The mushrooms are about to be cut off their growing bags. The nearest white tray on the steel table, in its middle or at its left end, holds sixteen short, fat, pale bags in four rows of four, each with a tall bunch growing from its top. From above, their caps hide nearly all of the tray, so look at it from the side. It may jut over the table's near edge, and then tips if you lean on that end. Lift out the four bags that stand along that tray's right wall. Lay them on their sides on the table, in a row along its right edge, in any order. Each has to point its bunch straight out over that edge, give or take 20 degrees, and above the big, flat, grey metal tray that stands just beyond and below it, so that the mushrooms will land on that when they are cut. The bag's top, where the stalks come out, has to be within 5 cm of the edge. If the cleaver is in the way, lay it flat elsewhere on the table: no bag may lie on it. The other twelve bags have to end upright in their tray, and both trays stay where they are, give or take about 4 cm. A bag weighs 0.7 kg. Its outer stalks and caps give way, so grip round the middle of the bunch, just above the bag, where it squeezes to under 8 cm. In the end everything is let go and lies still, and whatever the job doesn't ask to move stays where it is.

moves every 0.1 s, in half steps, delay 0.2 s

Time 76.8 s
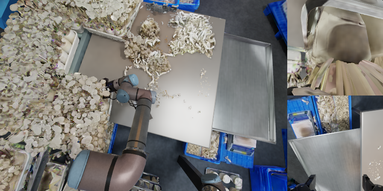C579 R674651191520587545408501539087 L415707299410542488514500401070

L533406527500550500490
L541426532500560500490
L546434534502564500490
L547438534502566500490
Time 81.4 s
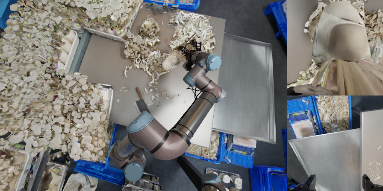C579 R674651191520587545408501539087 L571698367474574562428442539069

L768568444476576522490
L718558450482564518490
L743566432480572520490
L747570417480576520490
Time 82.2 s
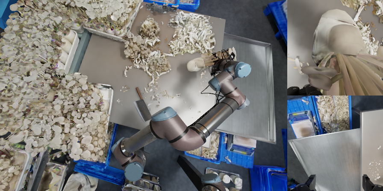C579 R674651191520587545408501539087 L628711355496582557472444578068

L691564395488566517490
L667558401489558515490
L634548414493548511490
L596536436495536509490
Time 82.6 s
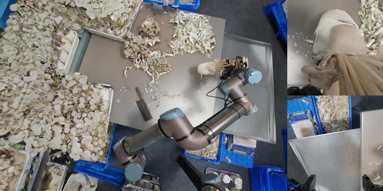C579 R674651191520587545408501539087 L652719343505585552497448585068

L560526458496524504490
L536516476498514504490
L519510488498508502490
L510508495
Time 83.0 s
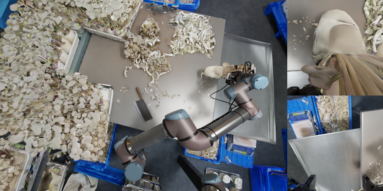C579 R674651191520587545408501539087 L665723335510587549513450586068

L504506498
L502506498
L502504500
hold
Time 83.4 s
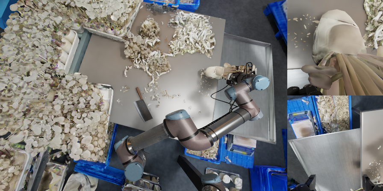C579 R674651191520587545408501539087 L666724334510587548515451586068

L502514500
L504524500
L506534499
L506542497
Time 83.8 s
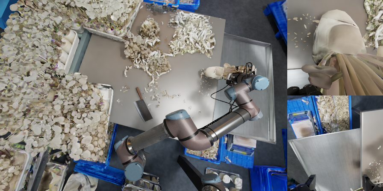C579 R674651191520587545408501539087 L666724334510587548516451586068

L506548497
L504542498
L504542498
L506542499
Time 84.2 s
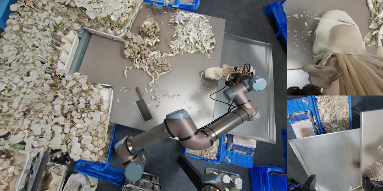C579 R674651191520587545408501539087 L667729333511587548516451586068

L504550500
L504552500
L506552497
L504546498
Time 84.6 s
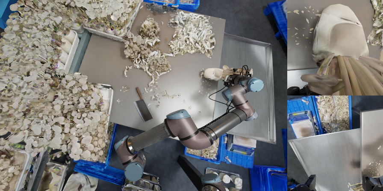C579 R674651191520587545408501539087 L668734333511587548516451585068

L504546498
L504546498
L504548498
L506550497
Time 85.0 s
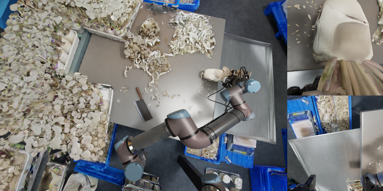C579 R674651191520587545408501539087 L669739333511587548516451585067

L506550497
L504544500
L502532500502498500522
L500520500502498500522
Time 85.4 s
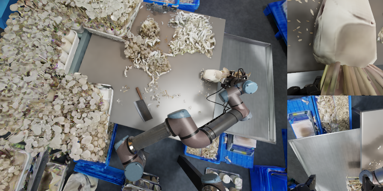C579 R674651191520587545408501539087 L670745333511587548516451585066

L500510500502498500522
L498506500500498500522
L494464477500498500521
L487422453
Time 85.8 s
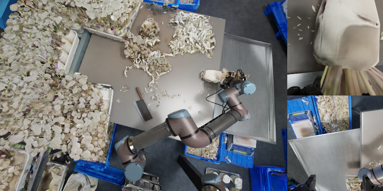C579 R674651191520587545408501539087 L670747333511587549516450585075

L490396455497486492500
L491380465496472484500
L488398479496458476500
L485420491493450471500
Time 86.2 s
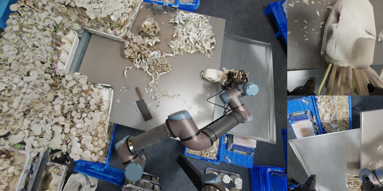C579 R674651191520587545408501539087 L669741329510587549513450586088

L484436498493444469500
L482448502493442467500
L480454504493440467500
L478456506493440467500
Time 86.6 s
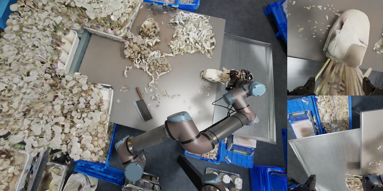C579 R674651191520587545408501539087 L668731327510587549491452587088

L477458506493440467500
L477458506493440467500
L477458506493440467500
L477458506493440467500
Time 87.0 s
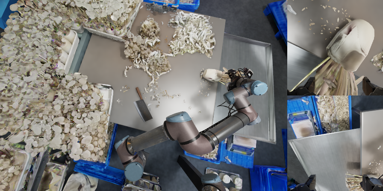C579 R674651191520587545408501539087 L666727328510587549463458583088

L477458506493440467500
L477458506493440467500
L482468504493456475500
L486476503496470482500
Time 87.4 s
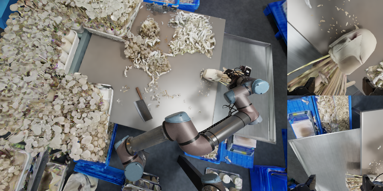C579 R674651191520587545408501539087 L664722328510587549438467571088

L492484503497484490500
L494488501500492496500
L496490500
L496492500
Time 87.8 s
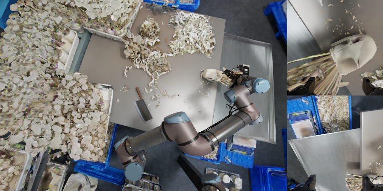C579 R674651191520587545408501539087 L662720329510587549426474562088

L498492500
L498496500
hold
hold
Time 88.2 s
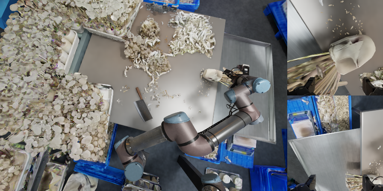C579 R674651191520587545408501539087 L662719329510587549425474561088

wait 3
L494500503500498500500
L479500510498492500500
L452500519498484500500
L417498532498472500500
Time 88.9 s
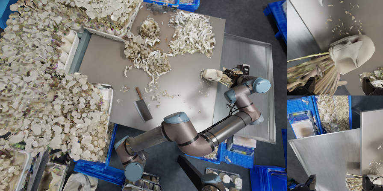C579 R674651191520587545408501539087 L661719329510587549425474561088

L380496542498460502500
L340496552498450502500
L303494558500438504500
L266492557502428504500
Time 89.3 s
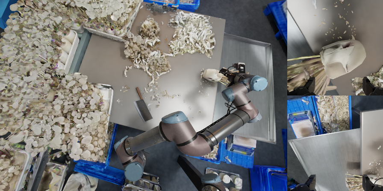C579 R674651191520587545408501539087 L653719332504587549419474553088

L234490554505420506500
L287490539504436504500
L264490533507432505500
L239488524509426505500
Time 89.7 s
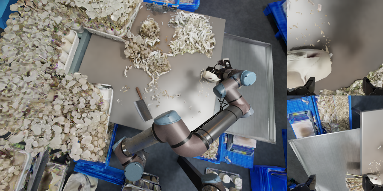C579 R674651191520587545408501539087 L626718339489587548408473529088

L288490515507440505500
L253488506511432507500
L222486493515424509500
L272488492513438507500
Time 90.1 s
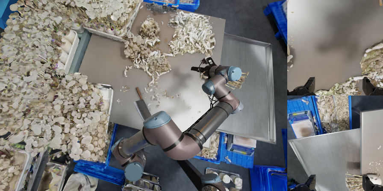C579 R674651191520587545408501539087 L598717343474585545405470501088

L237486478517430508500
L209484460521424512500
L263486465519438510500
L231484446523432512500
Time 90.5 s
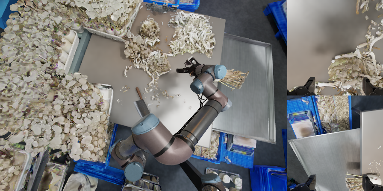C579 R674651191520587545408501539087 L568715342459582540409468473088

L212484428527426513500
L269488436521442512500
L243486417526436516500
L229486398530434517500
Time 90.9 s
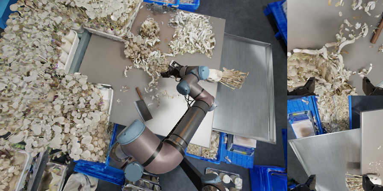C579 R674651191520587545408501539087 L535713336444576534423467445088

L283488415525448514500
L265488394530444517500
L257490377532442519500
L307492398526454516500
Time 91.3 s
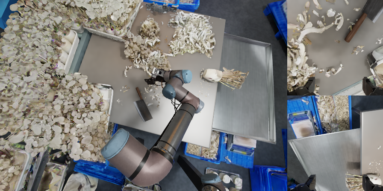C579 R674651191520587545408501539087 L505711326432568525442470424088

L295492381528452517500
L292494368530452519500
L282494351532450521500
L331496380526460518500
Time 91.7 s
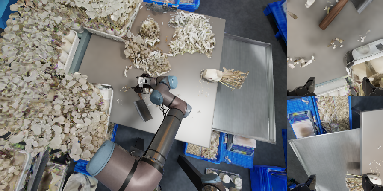C579 R674651191520587545408501539087 L479710312422561517462477411088

L337496375528462517500
L349498376526466518500
L353500372526466520500
L363500373526470520500
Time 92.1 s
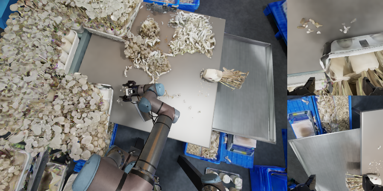C579 R674651191520587545408501539087 L456710297416553509480486403088

L382502385524474516500
L404502405519478514500
L433502430513484509500
L457502456509490507500
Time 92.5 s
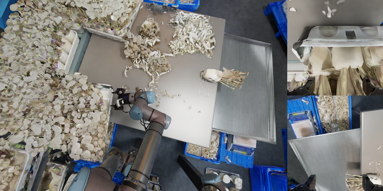C579 R674651191520587545408501539087 L440710282411545503494495400088

L475502474504494504500
L487500487
L493500495
hold
